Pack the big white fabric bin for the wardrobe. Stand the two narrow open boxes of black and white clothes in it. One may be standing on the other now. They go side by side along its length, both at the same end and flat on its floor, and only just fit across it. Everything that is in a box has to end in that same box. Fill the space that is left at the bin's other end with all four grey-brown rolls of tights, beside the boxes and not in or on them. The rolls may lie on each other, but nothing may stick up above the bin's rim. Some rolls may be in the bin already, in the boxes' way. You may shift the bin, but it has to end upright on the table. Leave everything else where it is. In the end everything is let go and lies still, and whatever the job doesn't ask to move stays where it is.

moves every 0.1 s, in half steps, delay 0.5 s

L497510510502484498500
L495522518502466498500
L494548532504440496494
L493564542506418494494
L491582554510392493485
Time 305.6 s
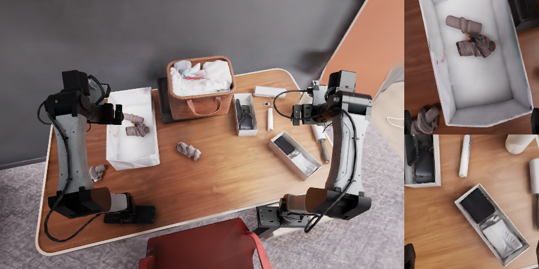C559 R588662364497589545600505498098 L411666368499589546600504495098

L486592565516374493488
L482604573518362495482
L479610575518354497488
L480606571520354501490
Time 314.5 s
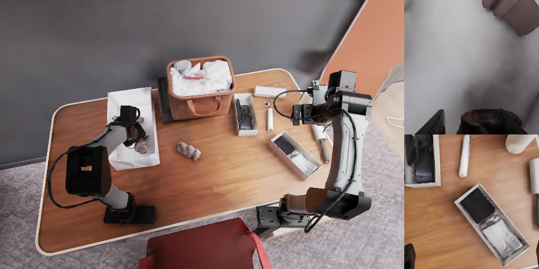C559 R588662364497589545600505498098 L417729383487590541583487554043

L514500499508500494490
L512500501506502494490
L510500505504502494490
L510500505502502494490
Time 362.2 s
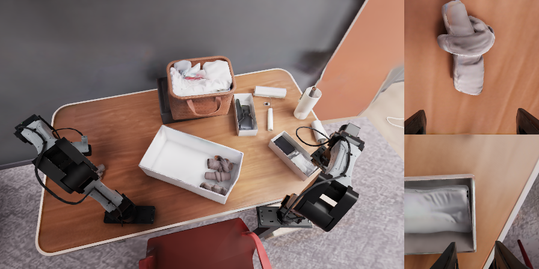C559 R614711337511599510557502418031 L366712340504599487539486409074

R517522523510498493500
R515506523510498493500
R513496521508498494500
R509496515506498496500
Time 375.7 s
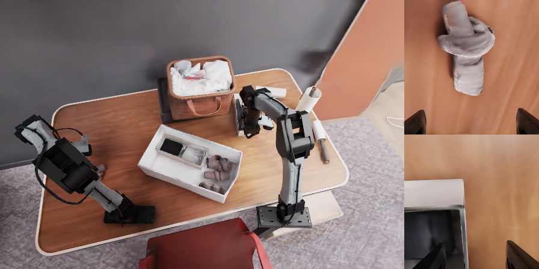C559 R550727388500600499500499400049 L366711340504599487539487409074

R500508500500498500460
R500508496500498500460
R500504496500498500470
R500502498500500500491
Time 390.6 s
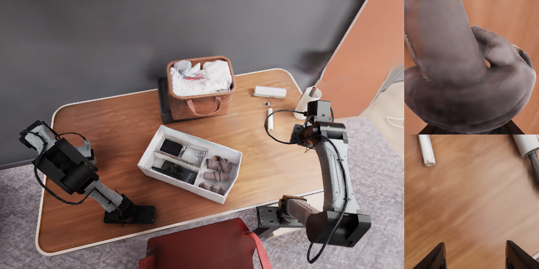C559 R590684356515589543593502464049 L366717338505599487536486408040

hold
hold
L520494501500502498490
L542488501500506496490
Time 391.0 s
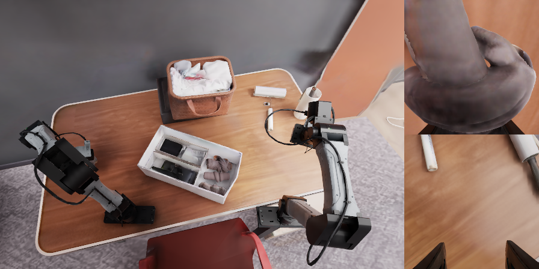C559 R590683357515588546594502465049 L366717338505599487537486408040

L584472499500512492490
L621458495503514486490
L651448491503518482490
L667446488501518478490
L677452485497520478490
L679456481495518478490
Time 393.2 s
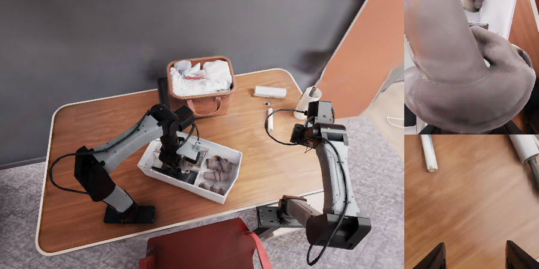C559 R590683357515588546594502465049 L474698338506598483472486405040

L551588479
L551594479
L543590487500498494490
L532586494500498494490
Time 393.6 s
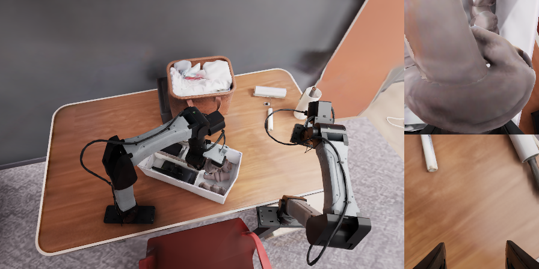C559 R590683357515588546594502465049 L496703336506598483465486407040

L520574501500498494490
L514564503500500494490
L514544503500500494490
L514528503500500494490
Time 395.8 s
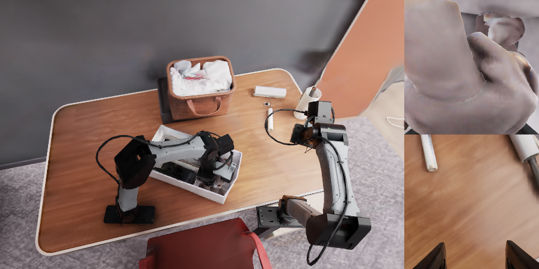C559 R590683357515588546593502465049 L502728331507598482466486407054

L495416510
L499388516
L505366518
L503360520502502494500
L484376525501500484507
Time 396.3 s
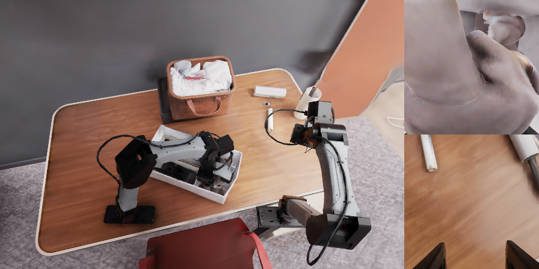C559 R590683357515588546593502465049 L502728331506598482466485407054

L466400528500500474507
L442422535500496460512
L437424540503494444509
L454438533505496446505
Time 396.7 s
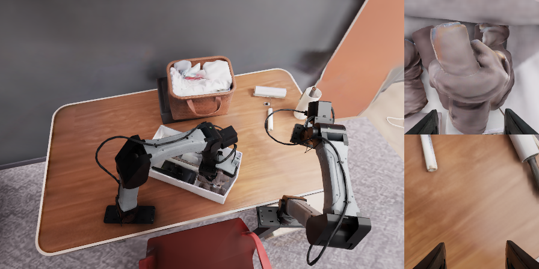C559 R590683357515588546593502465049 L505713333509598483465487407054

L480446529507500450500
L507464518508504466500
L513478509505506478500
L514482505505504484500
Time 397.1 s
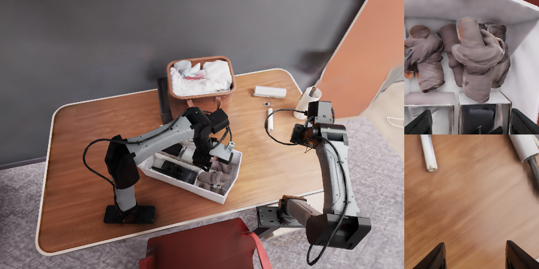C559 R590683357515588546593502465049 L500700339521596483467491406066

L510482505505502488500
L506482504505500490500
L504480504505500490500
L504482504504500492500
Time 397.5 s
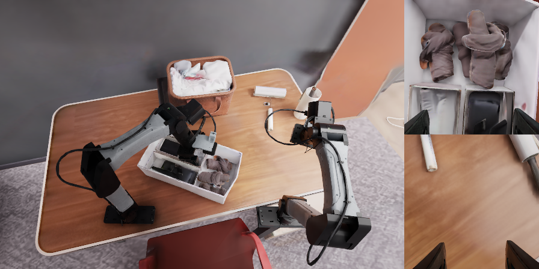C559 R590683357515588546593502465049 L494695342538591485469498405069

L502486504502500494500
L502494502
L502498502
hold
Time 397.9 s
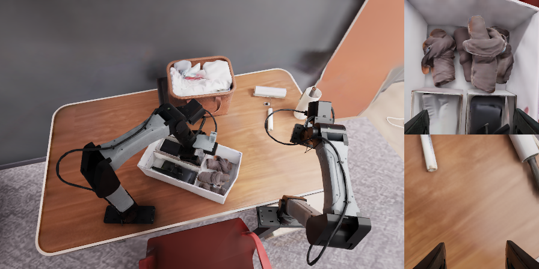C559 R590683357515588546593502465049 L495694343541590485467499405069

hold
hold
hold
hold
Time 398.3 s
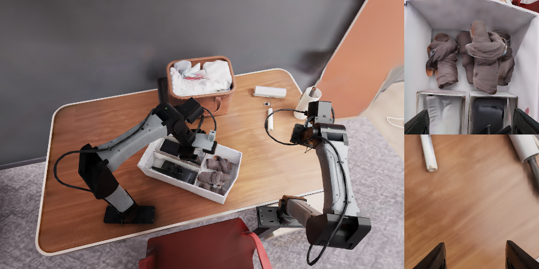C559 R590683357515588546593502465049 L495693343543589486467501405069

hold
hold
hold
hold
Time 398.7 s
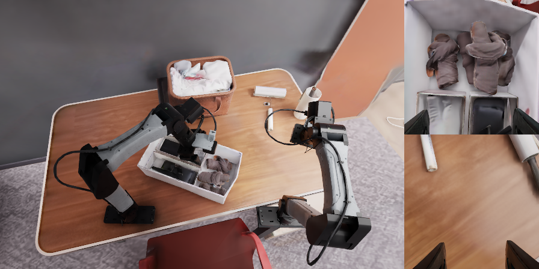C559 R590683357515588546593502465049 L495693343543589486467501405069

hold
hold
hold
hold
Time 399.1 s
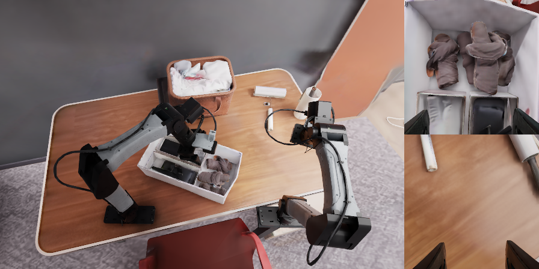C559 R590683357515588546593502465049 L495692343543589486467501405069

done
